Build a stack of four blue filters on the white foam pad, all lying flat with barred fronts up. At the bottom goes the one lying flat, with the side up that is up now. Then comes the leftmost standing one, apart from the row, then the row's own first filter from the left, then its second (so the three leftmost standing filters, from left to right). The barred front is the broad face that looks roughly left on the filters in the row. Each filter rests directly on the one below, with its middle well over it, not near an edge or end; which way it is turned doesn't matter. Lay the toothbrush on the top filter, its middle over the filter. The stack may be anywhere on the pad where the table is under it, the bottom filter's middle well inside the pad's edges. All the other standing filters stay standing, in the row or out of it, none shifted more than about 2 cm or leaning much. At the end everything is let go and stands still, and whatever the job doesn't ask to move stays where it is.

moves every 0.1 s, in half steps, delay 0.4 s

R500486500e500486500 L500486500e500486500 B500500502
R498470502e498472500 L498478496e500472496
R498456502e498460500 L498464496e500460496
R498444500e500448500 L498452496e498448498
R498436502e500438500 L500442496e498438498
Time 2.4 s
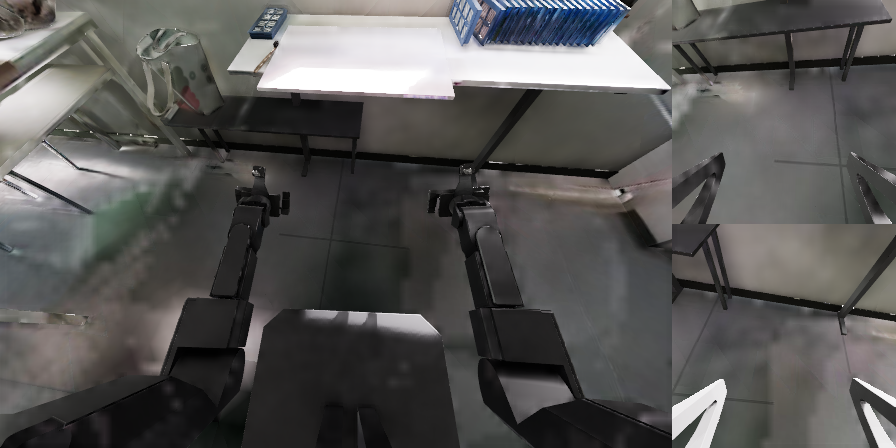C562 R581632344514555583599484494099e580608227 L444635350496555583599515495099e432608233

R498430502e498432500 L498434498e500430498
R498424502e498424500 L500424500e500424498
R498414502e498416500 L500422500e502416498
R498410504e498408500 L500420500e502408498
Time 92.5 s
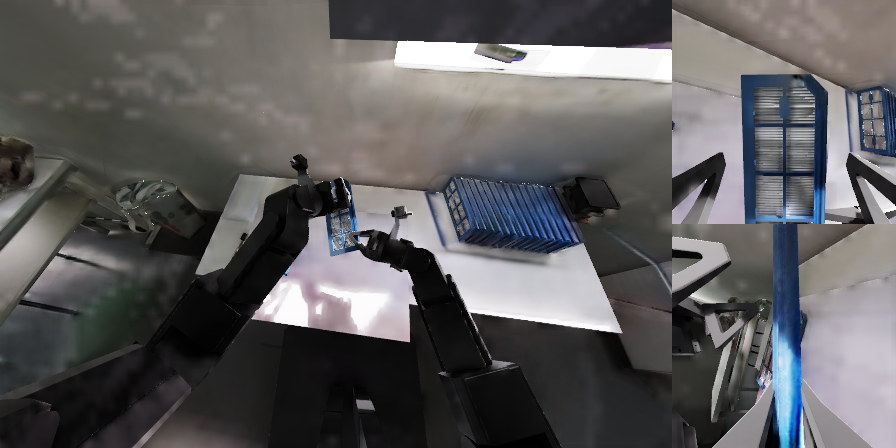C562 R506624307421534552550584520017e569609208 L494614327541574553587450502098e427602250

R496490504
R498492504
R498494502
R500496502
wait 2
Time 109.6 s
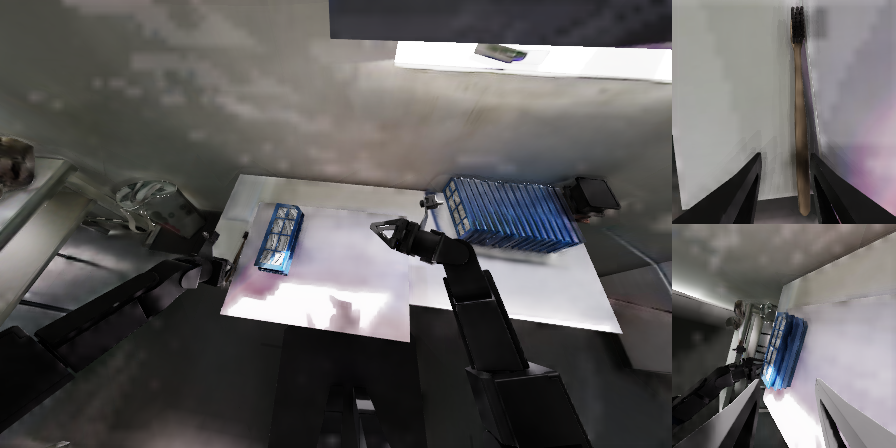C562 R520614308420532551547586521044e577607208 L413656299512591541596499474039e376565226

L502496502
L502496502
L502496502
L502496502
L502496502
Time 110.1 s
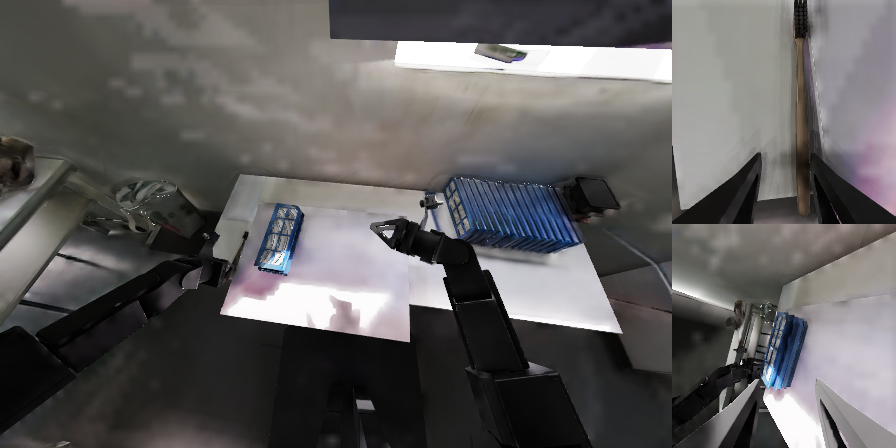C562 R520614308420532551547586521044e577607208 L412656298511591540597500474039e377565225

L502496502
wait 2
L500498502500500500461
L500498502500500500461
L500498502502500500476
L500498502502500500491
L500498500500500500491
L500498500500500498491
L504478500
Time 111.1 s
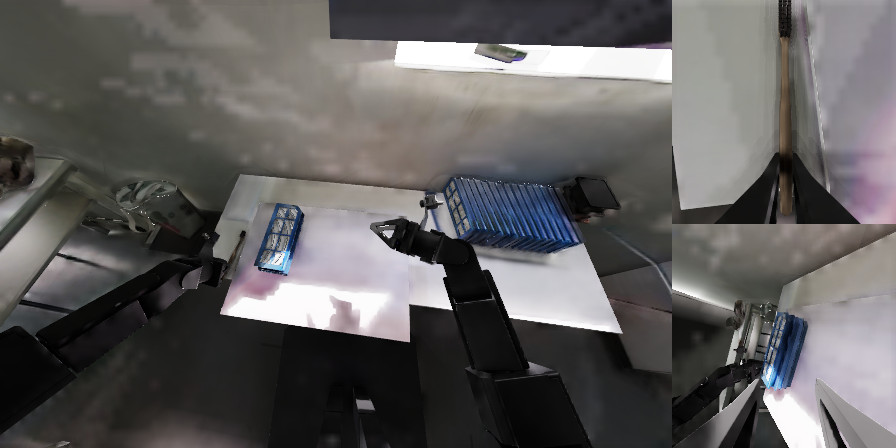C562 R520614308420532551547586521044e577607208 L412656298511591540597500474010e377565225

L502460500
L516428505
L512410505
L535398510
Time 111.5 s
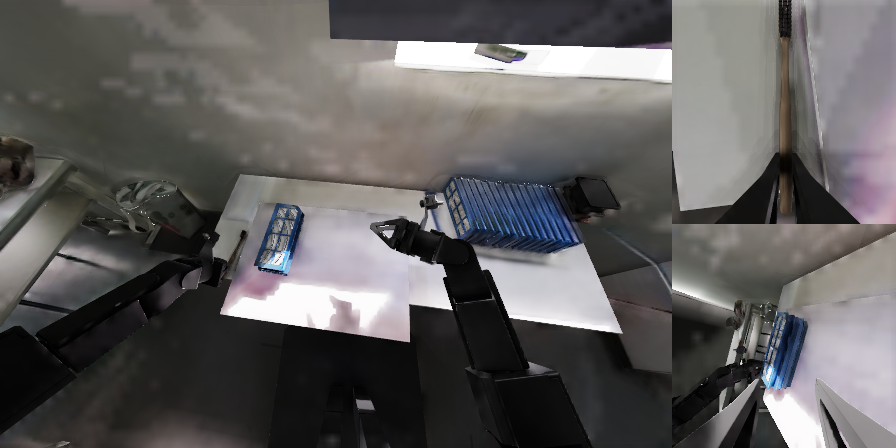C562 R520614308420532551547586521044e577607208 L412656298511591540596500474010e376565225

L555396514
L569418515502506498491
L569438519504506498491
L561452525506502498491
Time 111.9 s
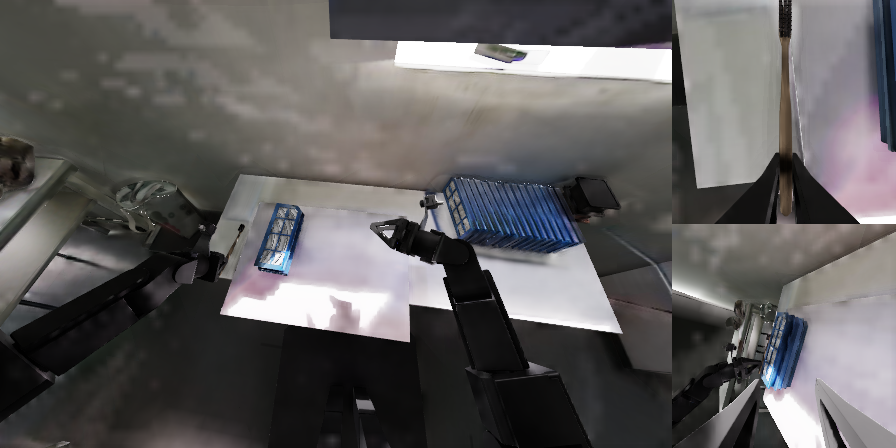C562 R520614308420532551547586521044e577607208 L416644299511591540597500475010e374561225

L577478515504504496491e531552515
L585490514
L589492516502500494491
L559490511
